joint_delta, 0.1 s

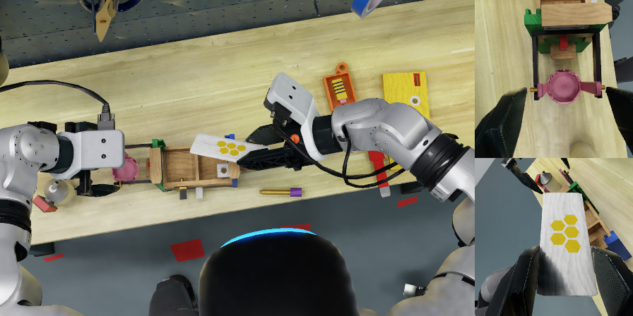R joints -57 -49 49 5 75 42 35, 255 0 173, 0 87 -50, 73 -34 -59, 42. L joints -57 65 -57 33 -20 -15 -70, 268 195 104, -2 -51 -86, -100 7 -1, 67. Camera 103 32 1029, 17 -2 -99, -11 -99 0

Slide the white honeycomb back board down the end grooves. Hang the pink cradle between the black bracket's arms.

R500500500500500500500458 L499504501496498501498501
